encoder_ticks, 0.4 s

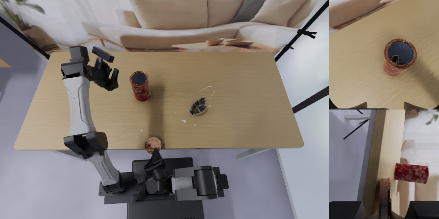R joints 91 108 18 56 62 -60, 164 31 28, 88 41 -26, 23 12 97, 17. L joints 8 117 133 -76 29 38, 452 232 244, 51 -42 -75, -62 -79 2, 65. Camera -6 5 905, 42 -3 -91, -5 -100 1
3081,3276,2254,2686,2753,1361,17,2144,3382,3561,1188,2380,2485,65

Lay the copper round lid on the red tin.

3080,3200,2256,2663,2749,1368,0,2145,3382,3563,1187,2381,2487,65
